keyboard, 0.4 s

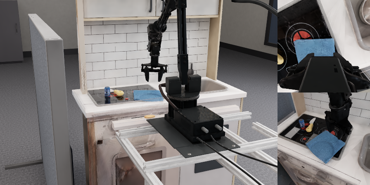R 59 321 1199, -2 99 10, 100 2 -5, 35. Camera 454, 0 30 95, 100 0 0

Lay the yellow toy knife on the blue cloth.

> a81 r3 s14 i2 q29 l1
